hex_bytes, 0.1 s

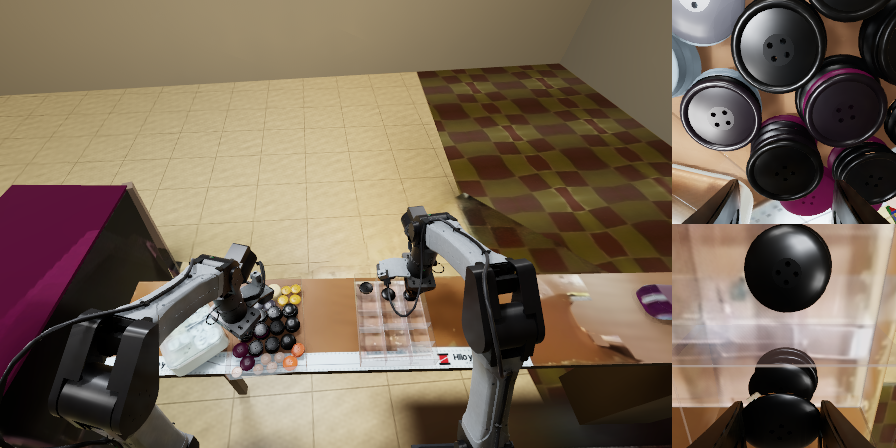R 210 764 438, 0 100 -2, -3 2 100, 35. L -217 765 323, 0 100 -3, 83 -1 -55, 42. Camera 815, 1 76 65, 100 -1 0

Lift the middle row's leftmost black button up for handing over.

801800812800800800AB27FF7FE81780080080093B
